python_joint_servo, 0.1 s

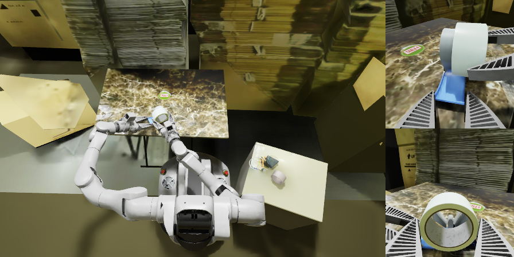R joints -72 4 -46 -96 12 -31 -22, 622 225 72, 86 45 -26, 46 -89 0, 108. L joints 54 70 41 -75 -48 8 -52, 617 308 19, 51 -65 -56, -79 -62 0, 54. Camera -140 5 1311, 48 1 -88, 2 -100 0
right.servo_j([-1.257, 0.067, -0.798, -1.681, 0.211, -0.548, -0.391])
right.gripper.move(0.108)
left.servo_j([0.946, 1.222, 0.721, -1.313, -0.844, 0.134, -0.907])
left.gripper.move(0.054)

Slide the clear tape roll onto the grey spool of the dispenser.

right.servo_j([-1.242, 0.081, -0.791, -1.650, 0.215, -0.538, -0.389])
right.gripper.move(0.098)
left.gripper.move(0.034)
